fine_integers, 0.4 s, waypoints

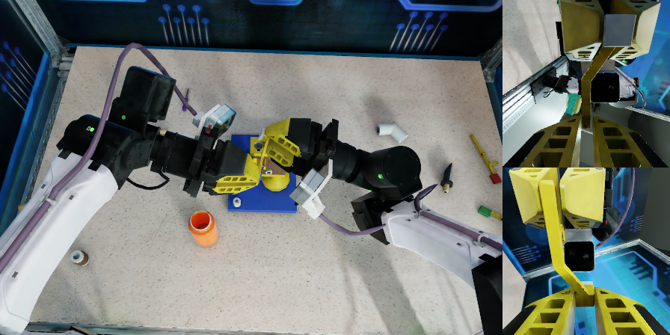R 331 12 309, 18 94 28, 12 -30 95, 14. L 260 40 310, -17 -95 -26, 13 -29 95, 8. Camera 34 34 826, 43 1 -90, 4 -100 1
33148,1237,30947,3416,18485,25043,1416,25967,4023,31025,18453,-14,-2495,804

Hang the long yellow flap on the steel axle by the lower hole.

33069,1198,31016,3371,18472,25081,0,26329,5557,31390,18425,31,-2516,1888
